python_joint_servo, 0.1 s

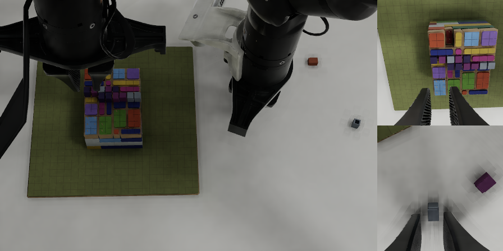R joints 32 120 -72 -3 45 -31, 312 -104 14, -2 0 -100, 91 -40 -1, 17. L joints -37 110 -78 1 62 -38, 293 83 106, -2 0 -100, 0 -100 0, 14. Camera -22 14 680, 41 -6 -91, -4 -100 4
right.servo_j([0.560, 2.099, -1.256, -0.045, 0.791, -0.543])
right.gripper.move(0.017)
left.servo_j([-0.651, 1.911, -1.364, 0.021, 1.087, -0.661])
left.gripper.move(0.014)

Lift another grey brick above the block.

right.servo_j([0.560, 2.099, -1.255, -0.045, 0.791, -0.543])
right.gripper.move(0.001)
